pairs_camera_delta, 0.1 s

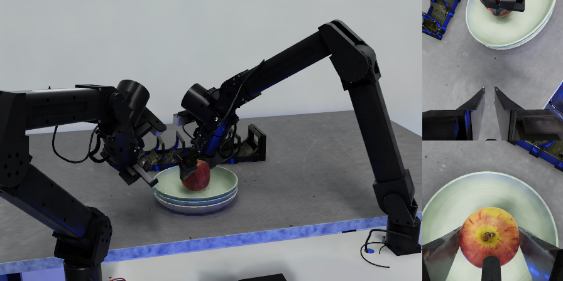R -37 75 1253, -34 71 62, 72 -23 66, 70. L -163 73 1097, 4 55 83, 67 61 -43, 12. Camera 558, 0 -94 -34

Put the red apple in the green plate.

R: position x=+2 y=+7 z=+2 rotation rx=+0.2 ry=+0.3 rz=-0.8 grip=+20 | L: position x=+0 y=+0 z=+0 grip=+1
